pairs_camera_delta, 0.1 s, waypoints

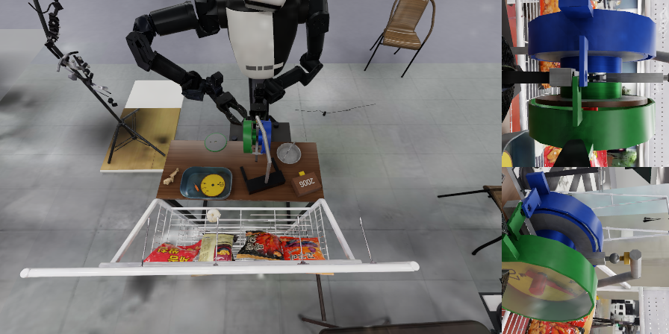R -35 -212 911, 65 73 -21, -76 58 -29, 32. L 32 -166 966, -5 91 -41, -100 -4 2, 11. Camera 953, 0 -46 -89

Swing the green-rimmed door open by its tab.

R: position x=-90 y=+18 z=-9 rotation rx=-0.4 ry=-5.7 rz=-8.9 grip=-1 | L: position x=+20 y=+4 z=-2 rotation rx=-0.2 ry=+7.0 rz=+13.2 grip=-11
